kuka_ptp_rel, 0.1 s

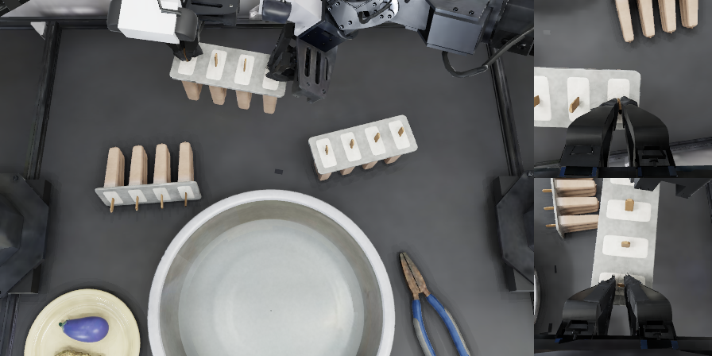R joints -28 7 7 20 42 -33, 195 -1 215, 6 61 -79, 99 -10 0, 8. L joints 36 17 -16 -10 100 134, 216 119 220, -26 5 -96, 15 99 1, 3. Camera -149 3 795, 30 1 -95, 0 -100 -1

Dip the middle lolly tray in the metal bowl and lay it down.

R: PTP_REL {A1 -0.51, A2 0.76, A3 -0.39, A4 0.24, A5 -0.29, A6 -0.63}
R: GRIP(0.0)
L: PTP_REL {A1 0.68, A2 0.66, A3 -0.44, A4 0.05, A5 -0.17, A6 0.76}
L: GRIP(0.0)
